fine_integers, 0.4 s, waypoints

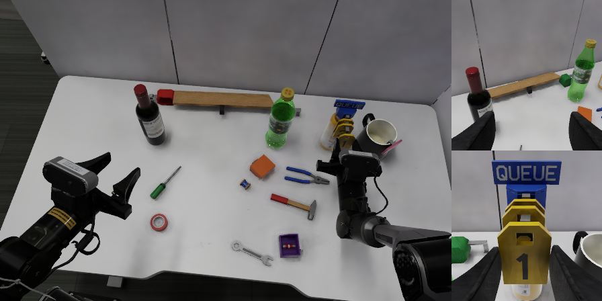R 443 -248 164, 98 1 -19, 1 -100 -1, 37. L 243 216 343, 88 -34 -33, -36 -93 1, 60. Camera -4 -7 938, 46 5 -89, 12 -99 0
44255,-24846,16437,-24131,-48,-19945,3683,24331,21637,34347,23596,-4295,16683,5976

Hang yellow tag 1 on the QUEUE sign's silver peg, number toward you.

44622,-24812,16599,-23836,183,-20141,2586,24361,21648,34239,23716,-4238,16540,5996
